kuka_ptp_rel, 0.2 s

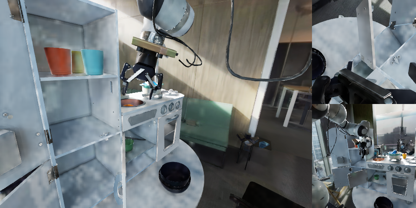R joints -8 -4 16 -117 18 115 34, 535 137 532, 0 29 -96, 57 79 24, 87. Camera 131 413 643, 71 -65 -27, -67 -75 4

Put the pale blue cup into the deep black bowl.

PTP_REL {A1 1.69, A2 -1.43, A3 2.25, A4 2.32, A5 -7.16, A6 0.80, A7 2.80}
GRIP(87.2)
